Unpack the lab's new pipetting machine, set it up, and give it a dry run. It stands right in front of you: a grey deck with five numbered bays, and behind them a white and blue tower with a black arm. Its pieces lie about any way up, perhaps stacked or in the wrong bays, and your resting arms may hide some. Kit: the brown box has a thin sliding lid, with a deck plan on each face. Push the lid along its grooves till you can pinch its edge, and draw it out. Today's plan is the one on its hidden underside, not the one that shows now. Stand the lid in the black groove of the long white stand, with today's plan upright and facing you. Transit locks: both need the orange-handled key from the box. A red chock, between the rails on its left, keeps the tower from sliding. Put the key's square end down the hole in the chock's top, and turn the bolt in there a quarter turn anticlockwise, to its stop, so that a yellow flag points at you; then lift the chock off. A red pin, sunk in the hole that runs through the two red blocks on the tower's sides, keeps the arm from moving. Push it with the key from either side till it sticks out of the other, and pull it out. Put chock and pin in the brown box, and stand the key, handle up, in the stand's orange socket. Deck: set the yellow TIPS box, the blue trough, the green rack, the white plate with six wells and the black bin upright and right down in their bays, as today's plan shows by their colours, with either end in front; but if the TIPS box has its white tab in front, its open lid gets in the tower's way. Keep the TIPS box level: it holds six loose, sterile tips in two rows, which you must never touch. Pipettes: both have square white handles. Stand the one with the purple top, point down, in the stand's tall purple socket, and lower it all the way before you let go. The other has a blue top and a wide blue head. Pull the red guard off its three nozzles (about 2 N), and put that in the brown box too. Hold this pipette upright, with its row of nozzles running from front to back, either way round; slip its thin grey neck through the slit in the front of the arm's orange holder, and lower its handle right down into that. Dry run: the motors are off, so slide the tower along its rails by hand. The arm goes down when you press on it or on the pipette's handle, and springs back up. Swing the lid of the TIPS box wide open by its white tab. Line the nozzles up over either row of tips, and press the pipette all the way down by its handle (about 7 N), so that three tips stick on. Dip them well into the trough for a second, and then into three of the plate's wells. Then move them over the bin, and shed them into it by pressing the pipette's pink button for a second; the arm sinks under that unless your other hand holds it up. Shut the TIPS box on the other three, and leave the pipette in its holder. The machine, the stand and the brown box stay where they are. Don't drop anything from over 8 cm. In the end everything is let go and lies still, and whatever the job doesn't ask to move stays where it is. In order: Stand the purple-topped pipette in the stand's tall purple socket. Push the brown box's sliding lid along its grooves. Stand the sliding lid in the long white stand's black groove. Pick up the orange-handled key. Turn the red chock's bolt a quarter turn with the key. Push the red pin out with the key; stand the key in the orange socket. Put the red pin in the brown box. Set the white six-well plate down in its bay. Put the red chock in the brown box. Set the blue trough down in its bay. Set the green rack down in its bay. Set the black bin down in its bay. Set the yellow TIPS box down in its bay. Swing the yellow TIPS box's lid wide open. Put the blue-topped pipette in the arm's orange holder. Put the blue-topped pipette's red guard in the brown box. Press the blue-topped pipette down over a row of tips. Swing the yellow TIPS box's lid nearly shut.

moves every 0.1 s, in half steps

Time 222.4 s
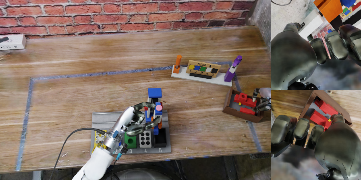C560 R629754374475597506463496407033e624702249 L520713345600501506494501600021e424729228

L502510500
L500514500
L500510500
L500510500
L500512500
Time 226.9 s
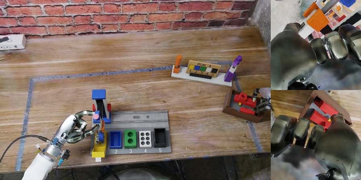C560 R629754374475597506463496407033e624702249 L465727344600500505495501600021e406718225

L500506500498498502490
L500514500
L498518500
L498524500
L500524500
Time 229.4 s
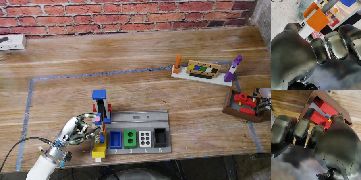C560 R629754374475597506463496407033e624702249 L465732344600501506494502600021e407719226

L498454498
L498456498
L498458498
L498456498
L498474498
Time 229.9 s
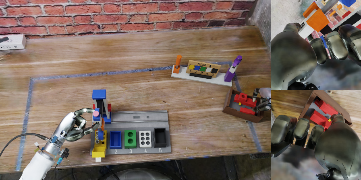C560 R629754374475597506463496407033e624702249 L465722344600501506494502600021e403716223

L498490498
hold
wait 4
L526498500
L552498502
L570498499
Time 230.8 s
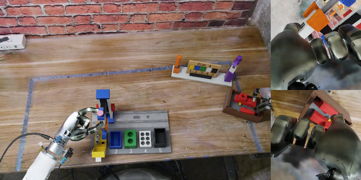C560 R629754374475597506463496407033e624702249 L471721344600502507493501600021e404716222

L572498499502502496490
L546498499
L520498499
L504518500
L504536500
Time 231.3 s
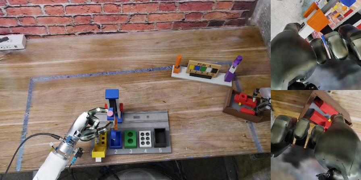C560 R629754374475597506463496407033e624702249 L478722344600500506494500600021e408720223

L502550500
L502554500
L502554500
L502554500
L502536502
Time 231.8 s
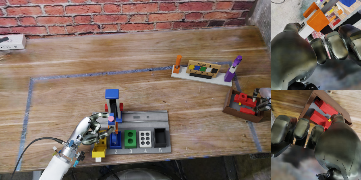C560 R629754374475597506463496407033e624702249 L478732344600500506494499600021e412723226

L502518500
L502506500
L502504500
L502506500
L502506500
L502506500
L502506500
L502506500
L502504500
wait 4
L500484498
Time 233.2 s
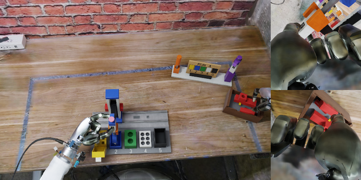C560 R629754374475597506463496407033e624702249 L478734344600500506494501600021e412723226

L500464498
L498450498
L496448498
L496450498
L496450498502498500490
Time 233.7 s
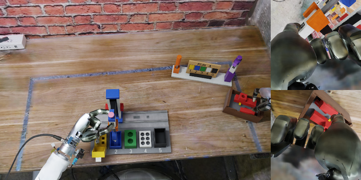C560 R629754374475597506463496407033e624702249 L478725344600500505495501600021e409720224

L496468498
L496486498
L526498500
L556496500
L576494499
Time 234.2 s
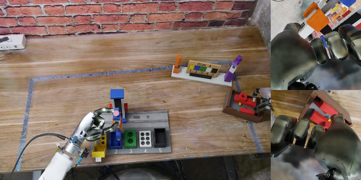C560 R629754374475597506463496407033e624702249 L483722344600501507493501600021e410720223

L578490499
L578490499
L580490500
L580490500
L578490499
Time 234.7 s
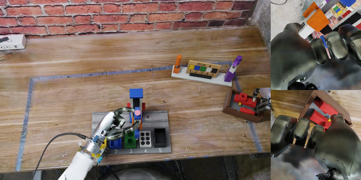C560 R629754374475597506463496407033e624702249 L503722344600501507493500600021e418726225

L548490499
L520490499
L504508500
L502526500
L502540500
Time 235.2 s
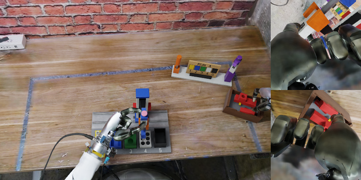C560 R629754374475597506463496407033e624702249 L508723344600500506494500600021e421728226

L500542500
L500524500
L502510500
hold
hold
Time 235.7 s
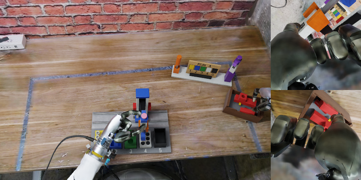C560 R629754374475597506463496407033e624702249 L508729344600500507493500600021e422728227

hold
hold
R500500500500500500466 L500510498
R500500500500500500466 L500522500
L500532500
L500536500
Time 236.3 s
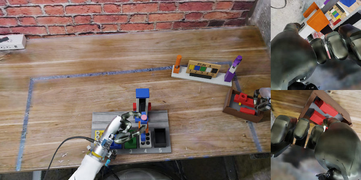C560 R629754374475597506463496407000e624702248 L508732344600500506494500600021e423729228

L500522500
L500510500
hold
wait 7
R464478496502490502500
R426454493504480504500
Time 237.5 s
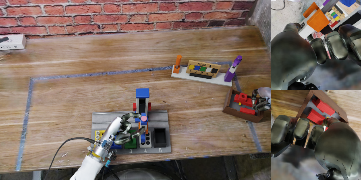C560 R627753374474597505465496406000e624702248 L508734344600500506494500600021e424729228

R406440494506476504500
R408440492506476502500
R408440492506476502500 L500482500
R408440492504476504500 L500464500
R406440490504474504500 L500452500
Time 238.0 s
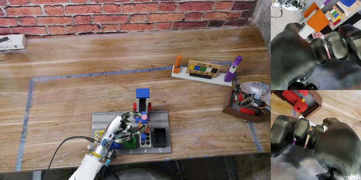C560 R601737371469595503487499401000e625701248 L508730344600500506494500600021e423728227

R406438492506474502500 L498452500
R407442486506474502500 L498452500
R405444483506472500500 L498452500
R405446479504472500500 L498468500
R405446477504472500500e514472523 L498486500
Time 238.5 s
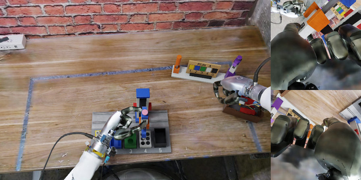C560 R577723367466594498511502401000e626698253 L508721344600500506494500600021e421728226

R405448477506470500500e516466525 L522498502
R407452476504470498500 L546498501
R408454470504468496500 L564496500
R408454466504466496500 L566494501
R407458459504464496500 L566492501
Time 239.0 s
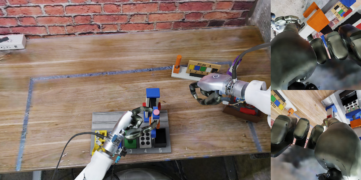C560 R554712359467594492537505407000e629691261 L519721345600501507493500600021e426730227

R407462457502462494500e509452549 L566494501
R407468455503458492500e506448561 L542496501
R409474458503456490500 L516498499
R409484458503450488500 L502524500
R411492460503448486500 L502548500
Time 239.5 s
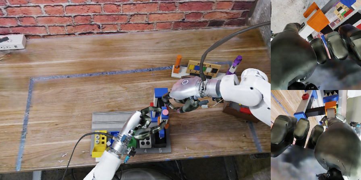C560 R532708346480596481570500428000e628682276 L526723345600500507493499600021e431731229

R443490480502468494500 L502544500
R472486498502488500500e492490528 L502522500
R496494504e502488506
hold
hold
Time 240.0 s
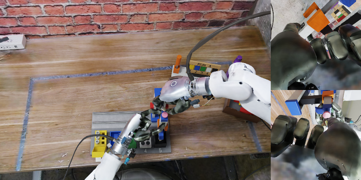C560 R526706345484597480576500436000e625682283 L526727345600500507493500600021e431732230

hold
R500518500
R498536500
R498540496
R498534494e507498486
R500528496e507496488
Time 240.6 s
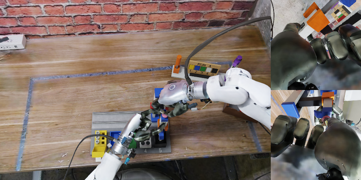C560 R526712345483597480576500435000e625683282 L526727345600500507493500600021e431732230

R502528498
R502528498
R502530496 L500494500
R502520496 L500494500
R502512496 L500494500
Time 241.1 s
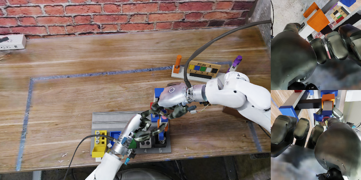C560 R526716345483597481576501435000e626683280 L526728345600501507493501600021e431732230

R500508496 L500492500
R500508496 L500492500
R502508496 L500492500
R502508496 L500492500
R500508496 L500490500
R500508496 L500492500
R502508496 L500492500
R502508496 L500492500
R500508496 L500492500
R500508496 L500492500
R502508496 L500492500
R502508496 L500492500
R500484496 L500492500
R500458496 L500494500
R502442498
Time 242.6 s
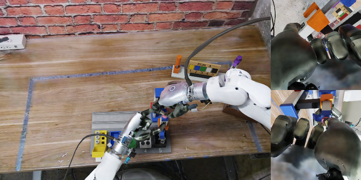C560 R526712344483596479576499435000e626681281 L526725345600499506494499600021e432732230

R500436502 L498514502
R527446516510508495500 L498518502
R552456528519514491500 L498520502
R584490536525520486500 L498520502494498504490
R600520539527524482500 L498520502494498504490
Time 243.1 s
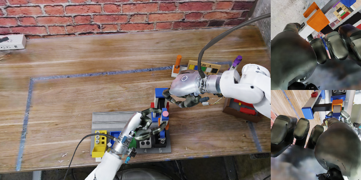C560 R537702351488599495569505428000e630675275 L527724345600499506494499600021e432732230

R606538533524526478500e520508419 L498522502
R604544529521524479500e500568436 L498526502
R592540526523524488500 L498526502
R592538528523524488500 L498522502
R590538526523524488500 L498520502
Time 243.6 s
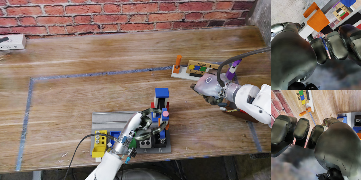C560 R564709363508597521553513416000e631684259 L527725345600499507493499600021e432732230

R592536528523524488500 L498520500
R590538528525522488500 L498516500
R592538530525522486500 L498512500
R551530512510514495500 L498512500
R510518497 L498512500
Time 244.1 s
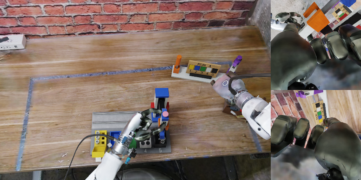C560 R583716370523591535541524412000e628696247 L527725345600499507493500600021e432732229

L498512500
L498512500
L498510500
L498510500
L498510500
L498510500
L498510500
L500508500
L500506500
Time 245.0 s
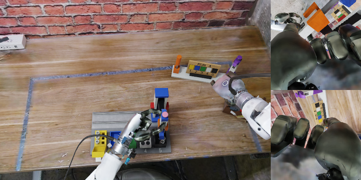C560 R583716370522591535541524412000e628696247 L526727345600500507493501600021e431732229

hold
L500488500
L498474500
L498464500
L498460500
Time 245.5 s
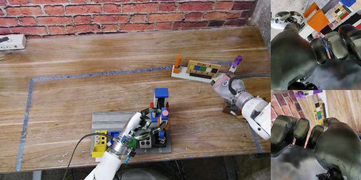C560 R583716370522591535541524412000e628696247 L526723345600501507493501600021e431731229

L498474500
L498486500
L500496500
hold
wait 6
L500498500500498500534
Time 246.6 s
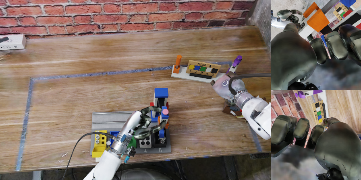C560 R583716370522591535541524412000e628696247 L526721345600501507493501600021e431731228

L500498500500498500534
L500496500500500500519
L500494502
L500494502
L500496502
L500496502
L498494502
L498494502
L500496502
L500496502
L476496500
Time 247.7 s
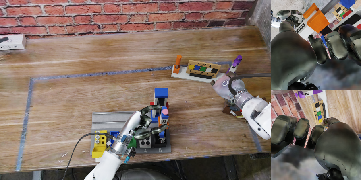C560 R583716370522591535541524412000e628696247 L526721344600501507493502600049e431731228

L454496499
L440496500
L440498498
L462498497
L484498499
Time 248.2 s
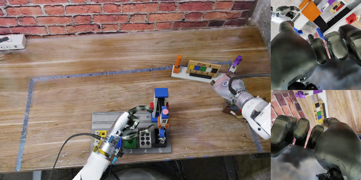C560 R583716370522591535541524412000e628696247 L515721344600501507493502600049e424728225

L498494500
L498494502
L498494502
L498494502
L498496502
L498494502
L498494502
L498496502
L498496502
L498496502
L498496502
L498496502
L498496502
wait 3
L478502464511490517493
L457506429520482535493
L446516408519478543500
